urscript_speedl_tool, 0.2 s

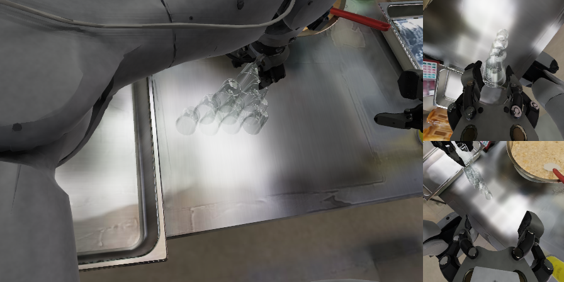R 448 425 319, -60 64 48, 62 0 78, 110. L 216 476 366, 22 96 16, 59 0 -81, 46. Camera 704, 24 88 41, 96 -26 0

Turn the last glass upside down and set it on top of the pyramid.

speedl(in_tool([0.000, 0.000, 0.000, 0.00, 0.00, 0.00]), a=5) # right
rq_move(22) # right
speedl(in_tool([-0.006, -0.002, 0.017, 0.00, 0.00, 0.00]), a=5) # left
rq_move(170) # left
